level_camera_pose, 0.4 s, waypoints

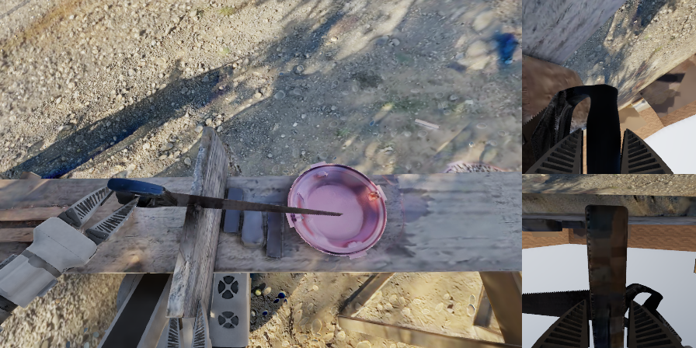R -198 635 -53, -5 -13 99, -100 -1 -5, 47. L -332 488 182, 37 38 85, -73 -44 52, 45. Camera 746, -3 90 42, 100 4 0
R450659237495487599400499495047 L417622295537538585427456552045

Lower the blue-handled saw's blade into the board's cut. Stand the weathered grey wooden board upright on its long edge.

R451658237496487599400499496072 L417622295537538585427456552057
